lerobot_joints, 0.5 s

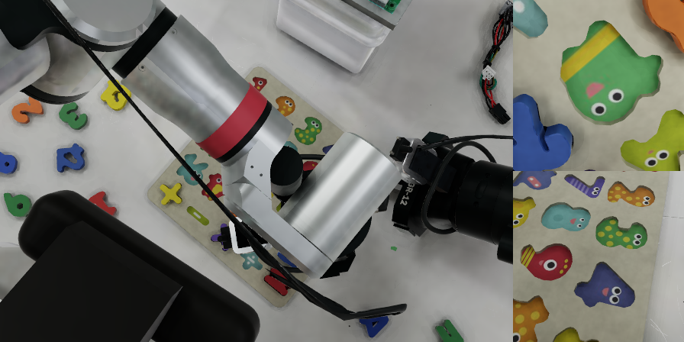R joints -57 -39 55 -44 51 -64 -26, 355 -101 19, -11 81 -57, 99 14 0, 0. L joints -88 15 -92 -81 -119 -66 41, 256 -70 19, 6 -4 -100, 75 67 2, 37. Camera 148 -45 826, 15 10 -98, 54 -84 0
{"right_j1.pos": -56.9, "right_j2.pos": -39.2, "right_j3.pos": 54.7, "right_j4.pos": -44.3, "right_j5.pos": 50.5, "right_j6.pos": -64.3, "right_j7.pos": -26.4, "right_grip.pos": 0, "left_j1.pos": -88.4, "left_j2.pos": 15.0, "left_j3.pos": -92.5, "left_j4.pos": -81.0, "left_j5.pos": -119.1, "left_j6.pos": -66.1, "left_j7.pos": 41.0, "left_grip.pos": 43}

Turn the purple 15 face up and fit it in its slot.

{"right_j1.pos": -56.7, "right_j2.pos": -39.4, "right_j3.pos": 54.8, "right_j4.pos": -44.6, "right_j5.pos": 50.8, "right_j6.pos": -63.9, "right_j7.pos": -26.2, "right_grip.pos": 0, "left_j1.pos": -88.6, "left_j2.pos": 12.7, "left_j3.pos": -91.0, "left_j4.pos": -75.4, "left_j5.pos": -113.6, "left_j6.pos": -67.7, "left_j7.pos": 46.3, "left_grip.pos": 30}
